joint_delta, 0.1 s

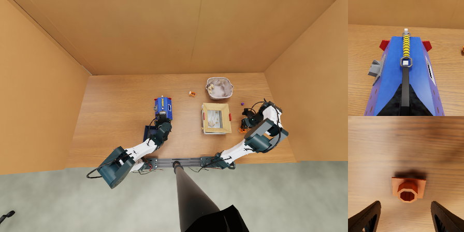R joints -43 115 83 -67 5 -47, 230 -493 60, -16 3 -99, 6 -100 -4, 61. L joints -44 78 22 30 -43 -18, 317 104 130, 94 4 -33, 4 -100 0, 6. Camera 19 35 896, 35 -1 -94, -2 -100 0

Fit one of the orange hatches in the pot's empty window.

R499500492507508509501 L499504502496534522494
